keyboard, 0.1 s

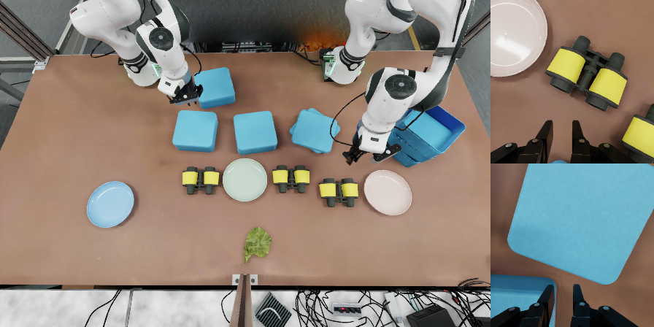R -251 793 577, -3 100 9, -95 0 -31, 24. L 405 763 283, 9 98 -19, -90 0 -44, 24. Camera 936, -1 94 33, 100 1 0

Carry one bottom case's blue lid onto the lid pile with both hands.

L> x1
